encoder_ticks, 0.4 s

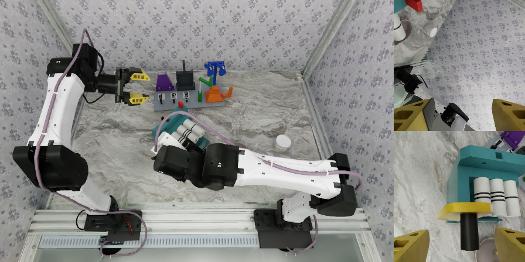R joints 81 90 89 -58 30 15, 147 57 265, 57 36 -74, 75 -61 27, 55. L joints 0 97 102 -77 71 -51, 336 156 353, 13 -94 -31, 56 -19 81, 49. Camera -112 -3 855, 50 1 -86, 0 -100 -1
2967,3070,3065,1393,2389,2217,55,2054,3146,3209,1175,2859,1469,49

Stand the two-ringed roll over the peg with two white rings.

3007,2965,3015,1362,2392,2315,56,2054,3146,3209,1175,2859,1469,50
